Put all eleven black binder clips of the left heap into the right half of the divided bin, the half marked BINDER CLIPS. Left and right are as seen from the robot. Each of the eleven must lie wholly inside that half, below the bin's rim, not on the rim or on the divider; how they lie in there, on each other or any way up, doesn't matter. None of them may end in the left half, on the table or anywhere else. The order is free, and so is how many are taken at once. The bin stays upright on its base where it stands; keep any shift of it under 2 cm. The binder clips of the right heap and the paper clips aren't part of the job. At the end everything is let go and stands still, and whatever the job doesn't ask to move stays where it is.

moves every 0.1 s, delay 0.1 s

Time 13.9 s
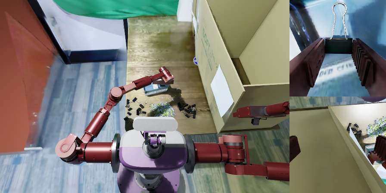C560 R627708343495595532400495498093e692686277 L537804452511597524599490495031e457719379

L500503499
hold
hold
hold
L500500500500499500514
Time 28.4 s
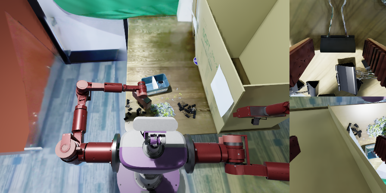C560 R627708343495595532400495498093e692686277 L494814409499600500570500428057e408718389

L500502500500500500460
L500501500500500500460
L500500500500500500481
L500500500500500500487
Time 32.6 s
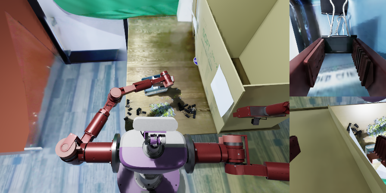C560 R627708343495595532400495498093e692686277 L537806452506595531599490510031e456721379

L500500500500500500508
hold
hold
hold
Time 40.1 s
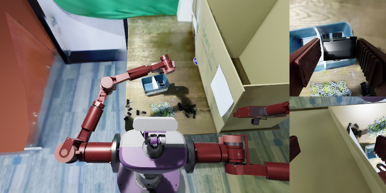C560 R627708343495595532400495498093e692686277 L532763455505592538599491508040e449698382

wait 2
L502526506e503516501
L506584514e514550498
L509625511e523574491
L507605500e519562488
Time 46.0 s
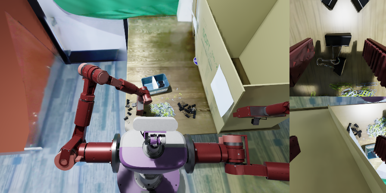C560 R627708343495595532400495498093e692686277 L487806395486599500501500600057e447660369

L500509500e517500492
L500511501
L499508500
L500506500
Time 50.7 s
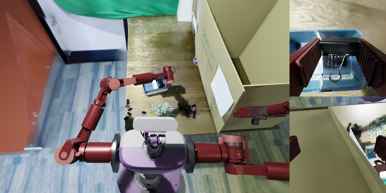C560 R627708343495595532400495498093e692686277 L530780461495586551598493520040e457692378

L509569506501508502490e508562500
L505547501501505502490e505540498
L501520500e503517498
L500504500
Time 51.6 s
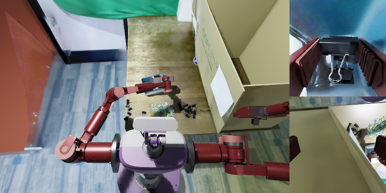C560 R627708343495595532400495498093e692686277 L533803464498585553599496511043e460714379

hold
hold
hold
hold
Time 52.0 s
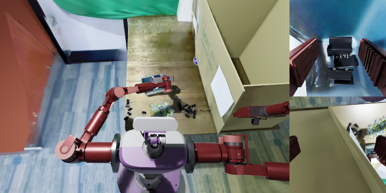C560 R627708343495595532400495498093e692686277 L533803464498585553599496511047e460713379

hold
L501489500
L500478500
L499464498493505501500
L498456495487510502500
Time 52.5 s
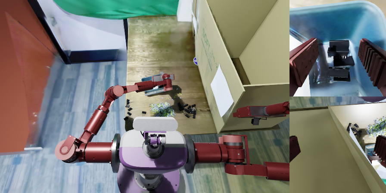C560 R627708343495595532400495498093e692686277 L534797463498586551600497508047e458710379

L492459484489508501500
L485467471492505500500
L481471467496503500500
L480472466
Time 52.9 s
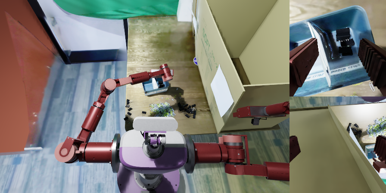C560 R627708343495595532400495498093e692686277 L529781455502592539600499498047e449699382

L480473465
L480473465e466478504
L489484480e481491502
L497495496
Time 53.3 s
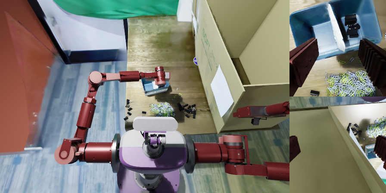C560 R627708343495595532400495498093e692686277 L522771441502592538600499498047e435688385

hold
hold
L497506495499501501500e497502501
L489522482497503502500e489507504
L480540465494505502500e477514507
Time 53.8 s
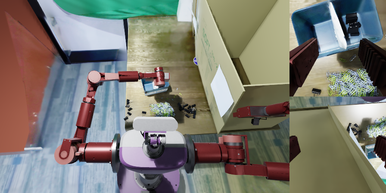C560 R627708343495595532400495498093e692686277 L520773438502593537600500496047e432689385

L471551450491506502500e468520508
L466555438489508502500e463524508
L464552430488509502500e463526506
L467544431489508501500e466524503
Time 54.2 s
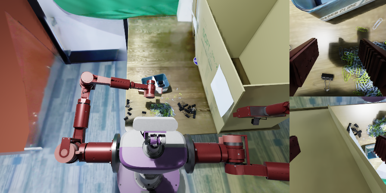C560 R627708343495595532400495498093e692686277 L508793416502597524599502486047e420696388

L473532442491506500500e473519501
L483518463495504500500e483512500
L493507486e493505500
L499501498
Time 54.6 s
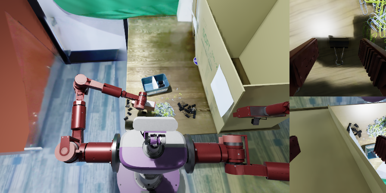C560 R627708343495595532400495498093e692686277 L499805396503599514598501478047e410703389

hold
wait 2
L500506500
L501512500
L501509499
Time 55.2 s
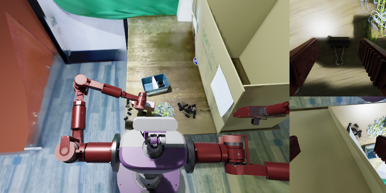C560 R627708343495595532400495498093e692686277 L499806396503599514597500478047e410704389

L501509499
L500512500500501500500
L500508500
L500505500
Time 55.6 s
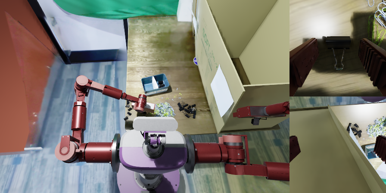C560 R627708343495595532400495498093e692686277 L499811395503599514597500477047e411707389

L500506500
L500506500
L500506500
L500505501
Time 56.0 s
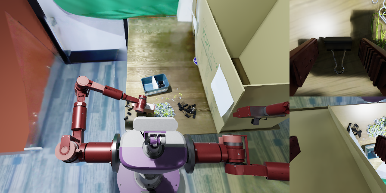C560 R627708343495595532400495498093e692686277 L499813395503599514597500477047e411708389

L500504500
L501502500500500500470e499507500
L501501501500500500470e499506500
L500500500500500500486
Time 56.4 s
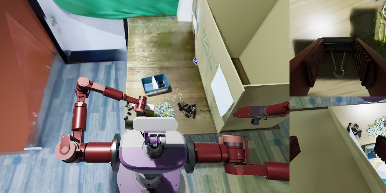C560 R627708343495595532400495498093e692686277 L499815395503599514597500477031e411710389

L500500500500500500487
L500500500500500500487
L500496500
L500492501
L502485504
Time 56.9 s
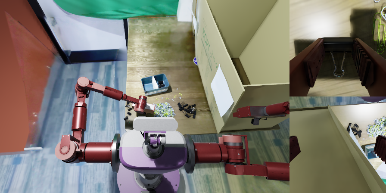C560 R627708343495595532400495498093e692686277 L499814395503599514597500477031e411710389

L504480506
L510477517502498499490
L515477526504495498490
L519475532505494498490
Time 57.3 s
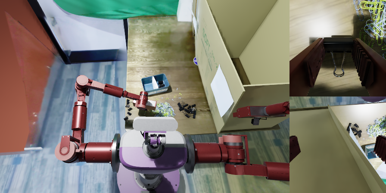C560 R627708343495595532400495498093e692686277 L502806400503599515598500479031e412705389

L521474535505495498490
L522473537506495498490
L522474537506494498490
L523474537505494498490
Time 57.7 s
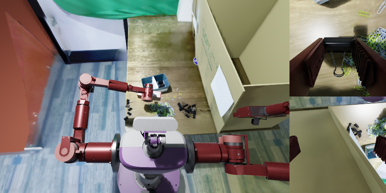C560 R627708343495595532400495498093e692686277 L511795415505597524599498487031e419701389

L523473537505495498490
L522473537505495498490
L522473537505494498490
L523473536506494498490
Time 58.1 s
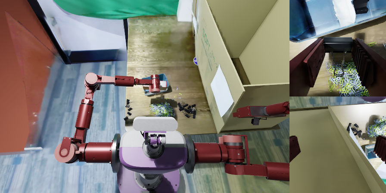C560 R627708343495595532400495498093e692686277 L520784431505595531600496495031e429697388

L523474536506495498490
L522474536505495498490
L522474536505494498490
L523473536505494498490
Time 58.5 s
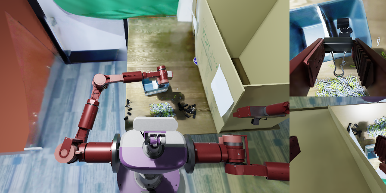C560 R627708343495595532400495498093e692686277 L529772447505592539600493503031e441695385

L523473536505495498490
L514485520503497499490
L505497504
hold
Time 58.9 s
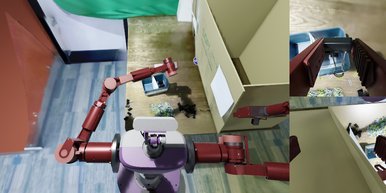C560 R627708343495595532400495498093e692686277 L536764458505590544599491508031e453696380

hold
hold
L500525502498500500490e502515502
L499581503494500499490e507549502
L498623496491500499490e511573498
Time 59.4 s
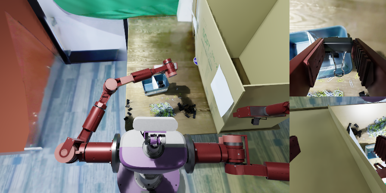C560 R627708343495595532400495498093e692686277 L536773459505590542599491509031e454700380

L497605490492500499490e510562494
L499548492496500499490e505528496
L500510498
hold
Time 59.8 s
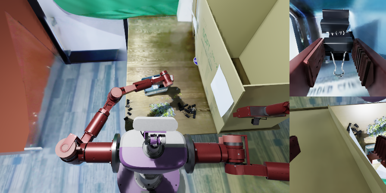C560 R627708343495595532400495498093e692686277 L536805456506594534599490509031e457720379

hold
hold
L500500500500500500514
L500500500500500500508
hold
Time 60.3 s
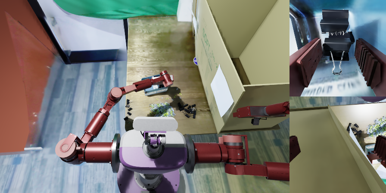C560 R627708343495595532400495498093e692686277 L536805456506594534599490509040e457720379

hold
hold
hold
hold
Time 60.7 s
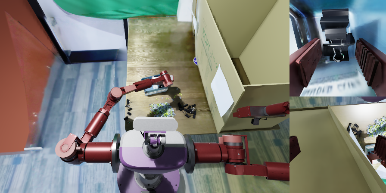C560 R627708343495595532400495498093e692686277 L536805456506594534599490509039e457719379

L500489500
L500478500
L499462500
L499452498
L487455488497507502511
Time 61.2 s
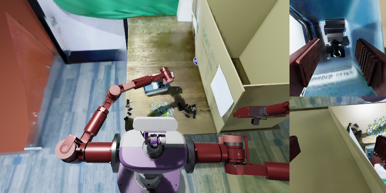C560 R627708343495595532400495498093e692686277 L535794456506594535599490510039e454713381

L476463477494515504511
L469468473493517505500
L468471470493517504500
L481484482496509502500
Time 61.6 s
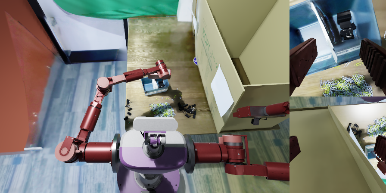C560 R627708343495595532400495498093e692686277 L526778446507597525599496489050e441703385

L494495496
hold
hold
hold
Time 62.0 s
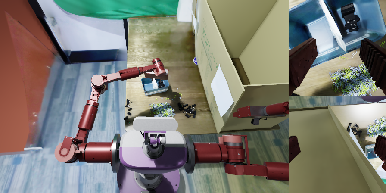C560 R627708343495595532400495498093e692686277 L522775444507597523599497485050e435700387

L498502498499501501500e498501500
L490508495499503502500e490503502
L479516488498505502500e478505505
L469522481497507503500e467508506
L461527475496509504500e460510505
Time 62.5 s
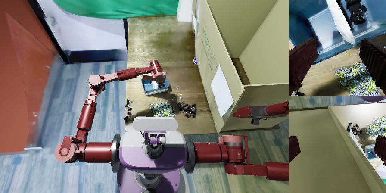C560 R627708343495595532400495498093e692686277 L517780440505598520598499479050e429702388

L455530468495511505500e455512504
L450531461494512505500e450514501
L448531455494512504500e447515498
L449528451494512503500e446515495
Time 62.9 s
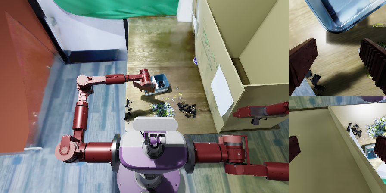C560 R627708343495595532400495498093e692686277 L498792425502599512593503463050e410707389

L451525448494512502500e448515492
L455521448494511501500e452514489
L460516451495510501500e458512488
L468512458496508501500e466510489
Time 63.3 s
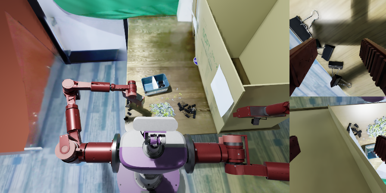C560 R627708343495595532400495498093e692686277 L478802404500600504585502447050e390713386

L476508467497506500500e475507491
L486504480498504500500e485504494
L495502493e495502498
hold
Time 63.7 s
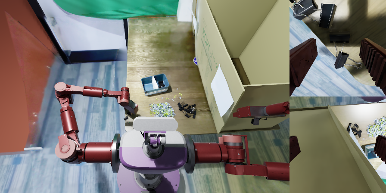C560 R627708343495595532400495498093e692686277 L470805392500600500581500441050e380715383

hold
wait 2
L500505500503500497500
L501511500507499495500
L500514500508498495500
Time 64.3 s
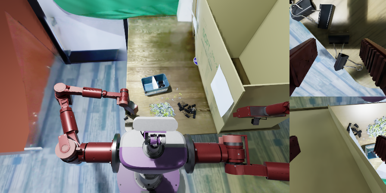C560 R627708343495595532400495498093e692686277 L470807392502600504581500441050e379717382

L500514500507499495500
L500511499504500497500e490521492
L500508499e496520495
L500507499
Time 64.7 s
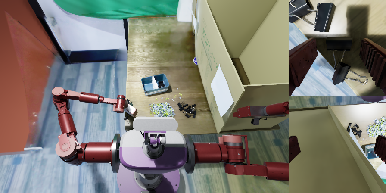C560 R627708343495595532400495498093e692686277 L470812392508599512581501442050e374723379

L500506500
L500505500
L500504500
L500502501500500500467e499510497
